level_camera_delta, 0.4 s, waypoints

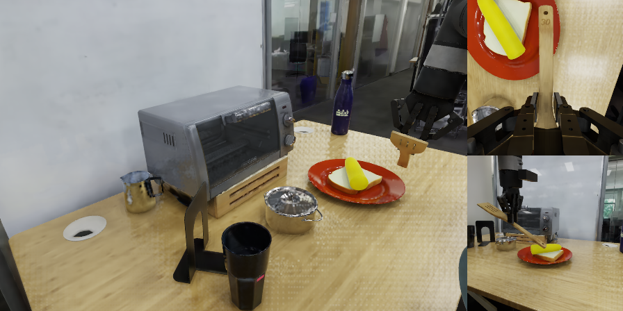R 371 233 556, -19 98 2, 75 16 -64, 19. Camera 423, -1 41 91, 100 2 0

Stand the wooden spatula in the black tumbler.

R334456466487510528481
